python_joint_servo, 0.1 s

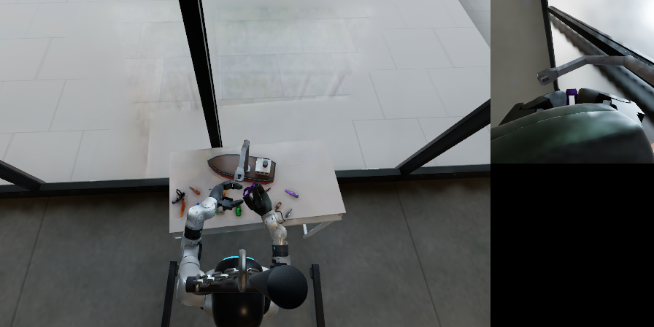R joints -12 -1 -3 -6 74 30 -8, 329 -56 230, 36 30 88, 92 5 -39, 13, tips -28 76 130, -23 90 127, -57 44 58. L joints -36 15 -1 -14 -50 78 23, 317 -4 204, 10 -99 13, 90 3 -44, 59, tips 27 43 123, 28 110 128, 50 34 46. Camera 26 -8 1100, 42 -2 -91, -2 -100 1
right.servo_j([-0.212, -0.023, -0.047, -0.111, 1.297, 0.515, -0.142])
right.gripper.move(0.013)
right.move_thumb(-0.028, 0.076, 0.130)
right.move_index(-0.023, 0.090, 0.127)
right.move_middle(-0.057, 0.044, 0.058)
left.servo_j([-0.635, 0.263, -0.018, -0.237, -0.872, 1.358, 0.400])
left.gripper.move(0.059)
left.move_thumb(0.027, 0.043, 0.123)
left.move_index(0.028, 0.110, 0.128)
left.move_middle(0.050, 0.034, 0.046)

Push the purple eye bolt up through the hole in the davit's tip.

right.gripper.move(0.000)
right.move_index(-0.023, 0.091, 0.128)
left.servo_j([-0.643, 0.263, -0.023, -0.230, -0.876, 1.356, 0.396])
left.gripper.move(0.055)
left.move_thumb(0.028, 0.042, 0.123)
left.move_index(0.028, 0.111, 0.128)
